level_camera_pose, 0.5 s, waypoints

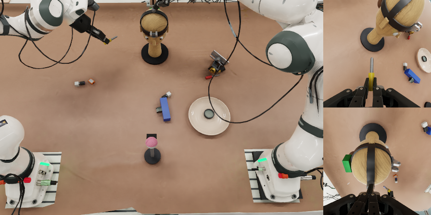R -13 745 817, -51 86 -4, 1 -5 -100, 0. L -243 859 726, 57 82 1, 64 -44 -63, 13. Camera 1072, 1 91 42, 100 -1 0
R497686454449586496501495400000 L439715432557582501564456437013

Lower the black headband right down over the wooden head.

R495685456450587497500496400000 L439715432557582501564456437000
